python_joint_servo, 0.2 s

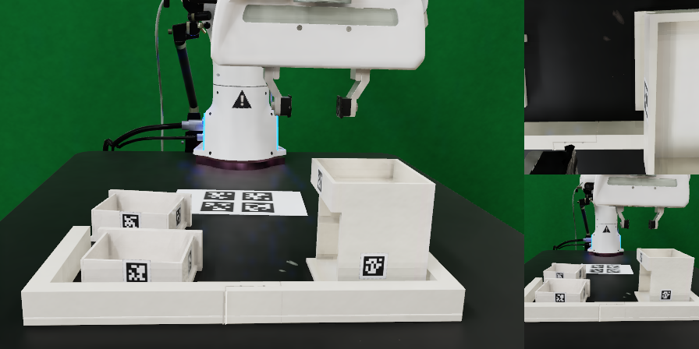R joints 4 17 -1 -122 0 141 49, 574 33 185, 1 0 -100, 3 100 0, 49. Camera 1107 -76 242, -97 11 -23, 10 99 3
arm.servo_j([0.074, 0.299, -0.018, -2.137, 0.002, 2.453, 0.853])
arm.gripper.move(0.049)

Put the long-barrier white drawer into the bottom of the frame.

arm.servo_j([0.070, 0.304, -0.016, -2.137, 0.003, 2.462, 0.854])
arm.gripper.move(0.050)
